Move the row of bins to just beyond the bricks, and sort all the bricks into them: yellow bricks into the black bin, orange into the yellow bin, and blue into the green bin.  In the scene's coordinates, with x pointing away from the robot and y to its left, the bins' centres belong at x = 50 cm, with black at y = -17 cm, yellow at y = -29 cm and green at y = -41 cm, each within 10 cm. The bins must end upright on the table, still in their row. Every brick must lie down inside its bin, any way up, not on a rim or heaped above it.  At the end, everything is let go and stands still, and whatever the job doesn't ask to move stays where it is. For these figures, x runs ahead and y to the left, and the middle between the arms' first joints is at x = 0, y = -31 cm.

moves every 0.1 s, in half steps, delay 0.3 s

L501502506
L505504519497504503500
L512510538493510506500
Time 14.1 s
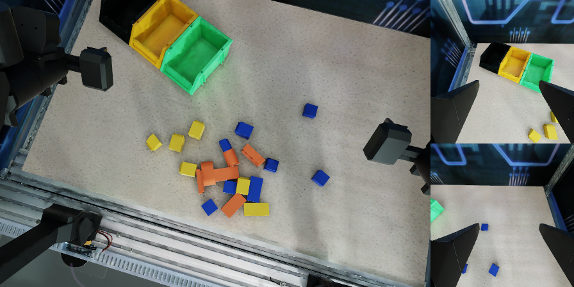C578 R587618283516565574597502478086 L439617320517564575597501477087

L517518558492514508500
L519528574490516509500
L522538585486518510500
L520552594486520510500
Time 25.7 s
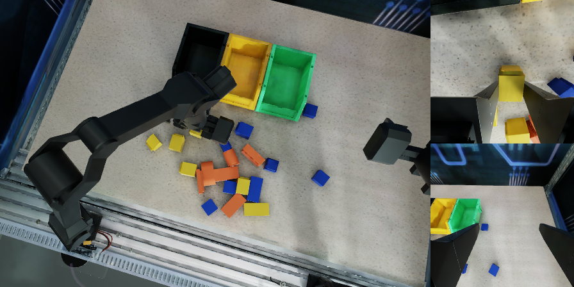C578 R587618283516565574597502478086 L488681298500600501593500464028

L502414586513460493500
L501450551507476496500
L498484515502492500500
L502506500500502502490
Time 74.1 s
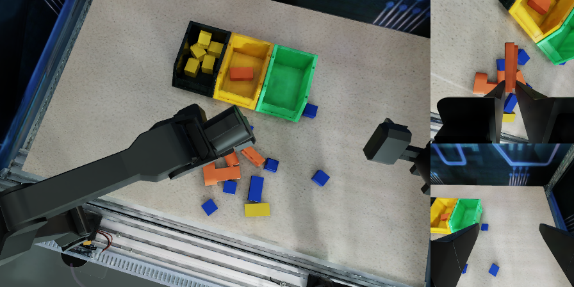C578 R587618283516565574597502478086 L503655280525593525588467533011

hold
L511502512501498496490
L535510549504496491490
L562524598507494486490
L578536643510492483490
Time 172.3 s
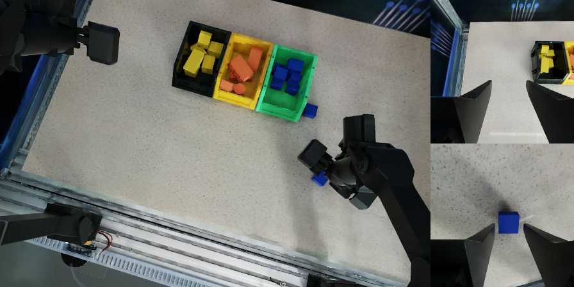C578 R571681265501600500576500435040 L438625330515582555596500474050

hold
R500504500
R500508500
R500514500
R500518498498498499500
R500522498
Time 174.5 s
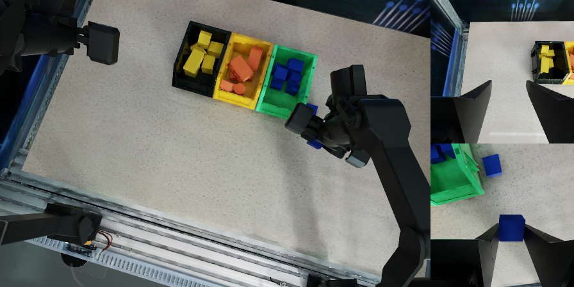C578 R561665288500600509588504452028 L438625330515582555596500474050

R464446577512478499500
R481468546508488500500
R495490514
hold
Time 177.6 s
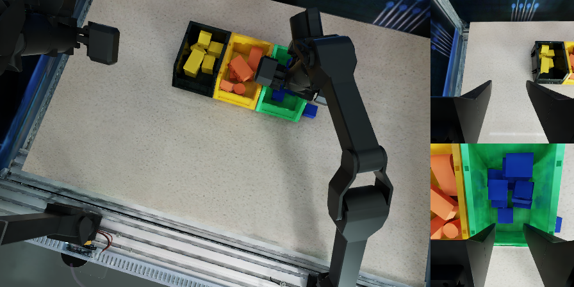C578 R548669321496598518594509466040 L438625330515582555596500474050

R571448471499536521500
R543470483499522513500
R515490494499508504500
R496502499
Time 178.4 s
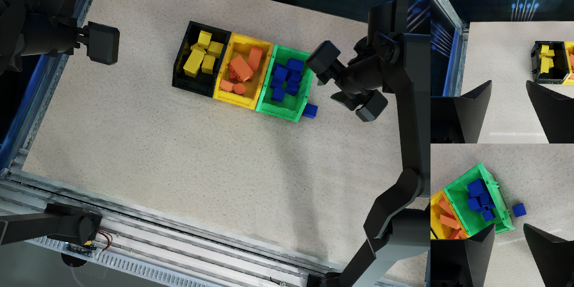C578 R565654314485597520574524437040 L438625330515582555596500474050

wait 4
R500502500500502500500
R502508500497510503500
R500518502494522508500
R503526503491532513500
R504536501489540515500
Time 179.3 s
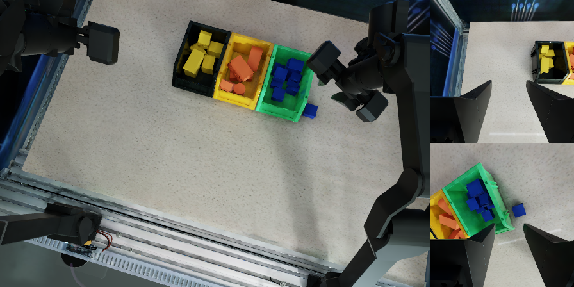C578 R565655314485597519573524436040 L438625330515582555596500474050

R506542500486548518500
R506548499484554519500
R504546499483556521500
R505550497482558519500
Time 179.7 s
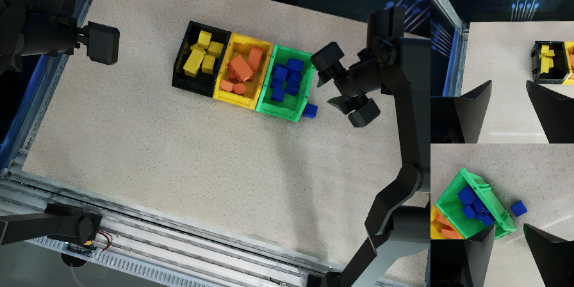C578 R566660314482597517555524420040 L438625330515582555596500474050

R505548495480558520500
R507546494480556518500
R505540495482550517500
R507536494483544515500
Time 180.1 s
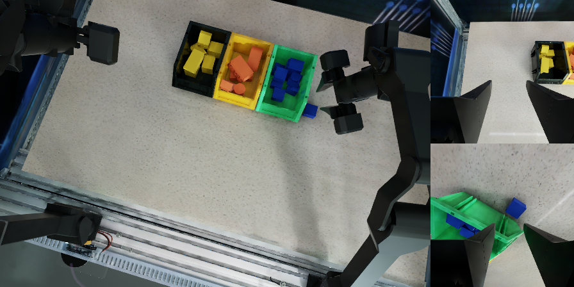C578 R567670314475596513516517403040 L438625330515582555596500474050

R505532495487538512500
R501524496490528509500
R501514496493518506500
R501504498496506501500
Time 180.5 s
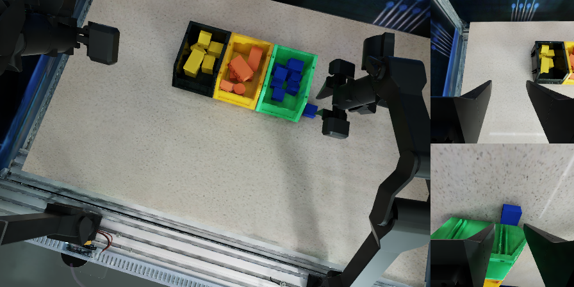C578 R568678312470595510481505402040 L438625330515582555596500474050

hold
hold
hold
hold
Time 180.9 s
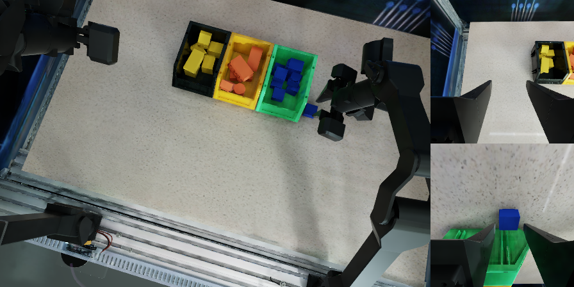C578 R568680312468594510471500404040 L438625330515582555596500474050

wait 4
R499506502
R496510501
R494514501502500501500
R494518501
R490522502
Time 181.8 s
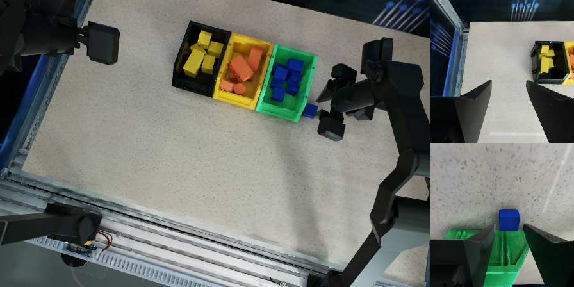C578 R568680312468594509471500404040 L438625330515582555596500474050

R488524503
R492518502500500500480
R496512501500500500480
R500504500500502500486
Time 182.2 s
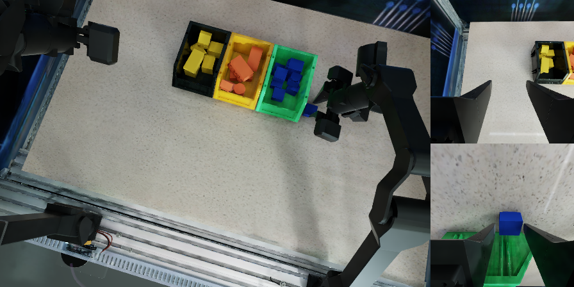C578 R567684312468594511471501404040 L438625330515582555596500474050

R500502500498502500493
R509454494498500500493
R522408488500500500493
R505394497511488493490
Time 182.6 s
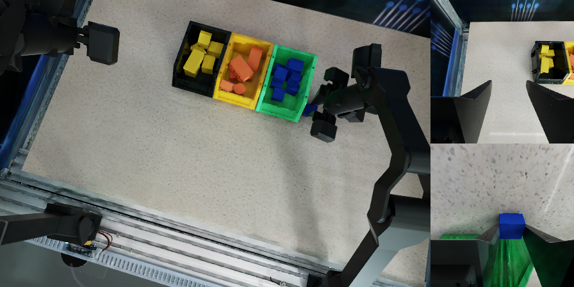C578 R566686313468594511471501404028 L438625330515582555596500474050

R484406508519476487490
R462420520525468483490
R460420523525468485504
R459422525525470485500
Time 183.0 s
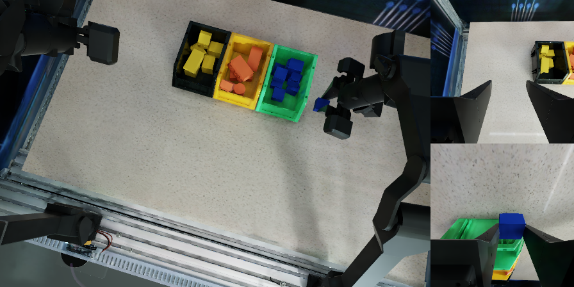C578 R568670312470594513475505403028 L438625330515582555596500474050

R457422524525470485500
R473456515514482490500
R491484504505494497500
hold
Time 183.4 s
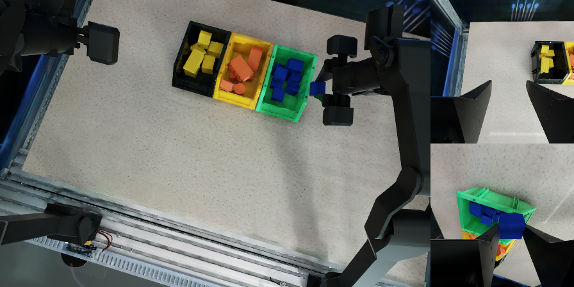C578 R560655317475594523498523403028 L438625330515582555596500474050

hold
hold
hold
hold
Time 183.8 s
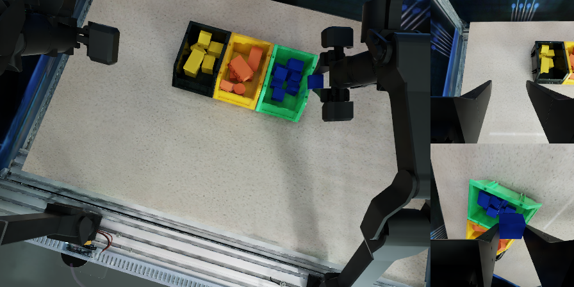C578 R558651319477594526505528404028 L438625330515582555596500474050

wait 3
R480532511499486494500
R437602529498454484500
R400660538498430476500
R413646524499438480500
R459570509499470490500
R494512501501494498500
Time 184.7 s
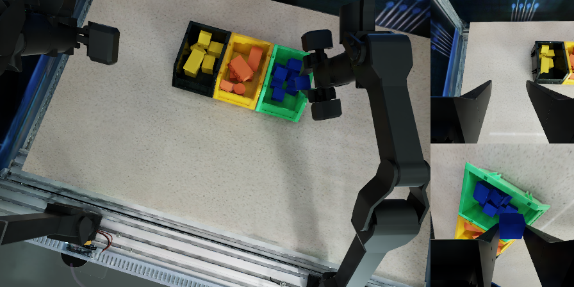C578 R550663322478595521525527407028 L438625330515582555596500474050

R502496501
hold
hold
hold
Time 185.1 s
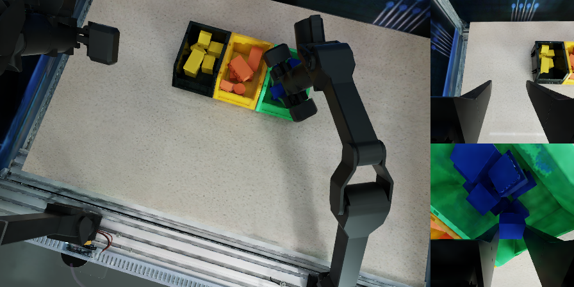C578 R542677323480597516545524414028 L438625330515582555596500474050

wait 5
R500500500500500500514
R500498502500500500513
R500494500500500500509
R504490499
R508458492
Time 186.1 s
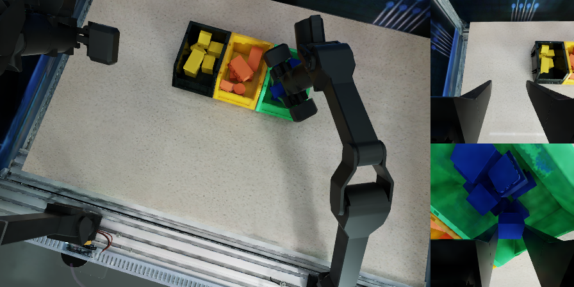C578 R542677323480597516545524414035 L438625330515582555596500474050

R514426484
R541412469508490490512
R562420453513478478512
R575432446515472471509
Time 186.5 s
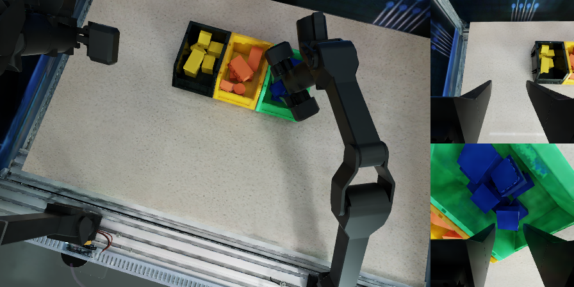C578 R542672323480597516545524414039 L438625330515582555596500474050

R576432443515472471500
R578434443516472473500
R578434443516472473500
R578434443516472473500
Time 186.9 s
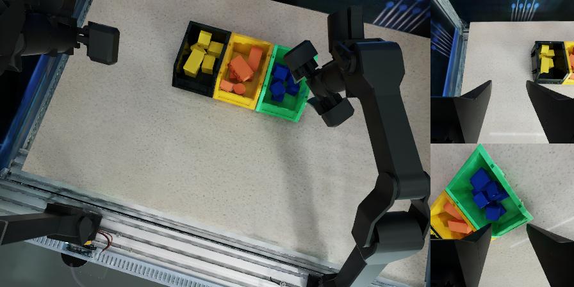C578 R555656314490597522560524424049 L438625330515582555596500474050

R578434443515472471500
R576434443515472471500
R578436443516472473500
R578436443516472473500
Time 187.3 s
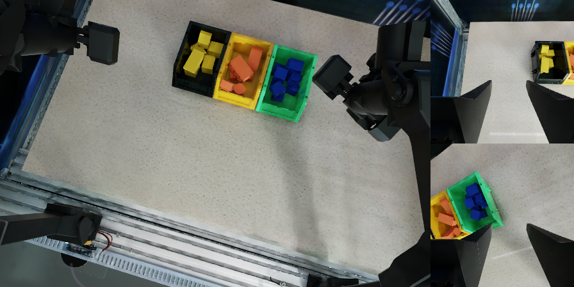C578 R570643303502594533578519441049 L438625330515582555596500474050

R578436443516472473500
R545460468510484483500
R514486490505494495500
R496504501
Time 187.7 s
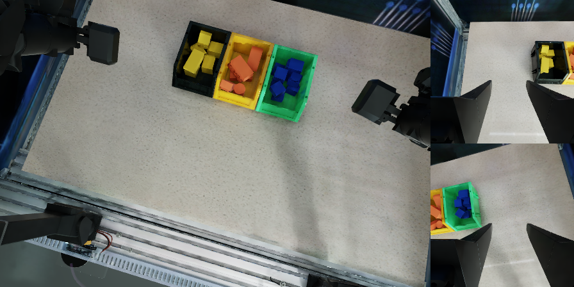C578 R587629291511589545591509459049 L438625330515582555596500474050

hold
hold
hold
hold
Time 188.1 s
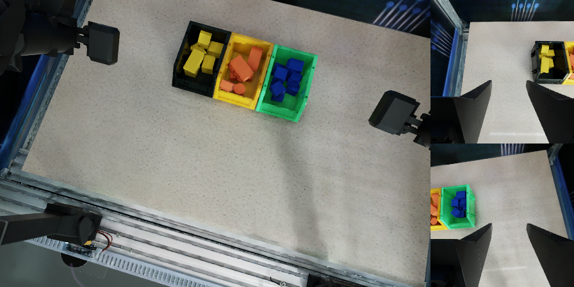C578 R591626289513586549593507464049 L438625330515582555596500474050

hold
hold
hold
hold
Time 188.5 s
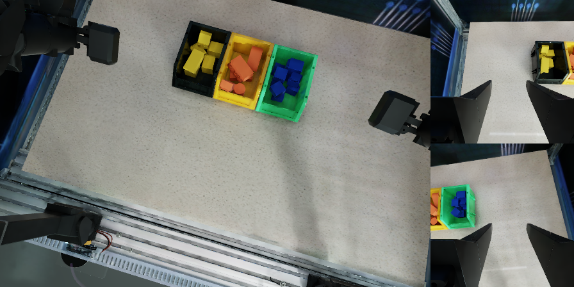C578 R590626289513586549593507464049 L438625330515582555596500474050

hold
hold
hold
hold
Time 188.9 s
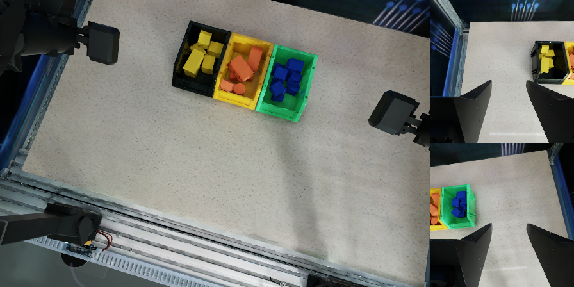C578 R590626289513586549593507464049 L438625330515582555596500474050

hold
hold
hold
hold
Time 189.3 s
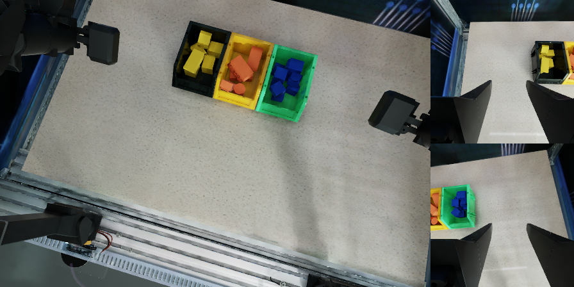C578 R590626289513586549593507464049 L438625330515582555596500474050

done
